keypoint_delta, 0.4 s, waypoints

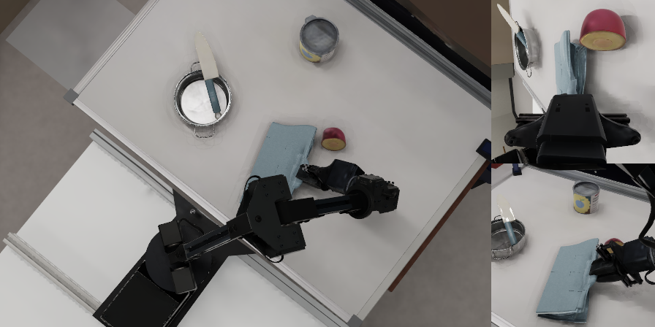R 100 1346 199, -73 61 31, 55 79 -25, 9. Camera 1387, 0 99 16, 100 0 0

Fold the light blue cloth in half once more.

R513486495492490503510514495
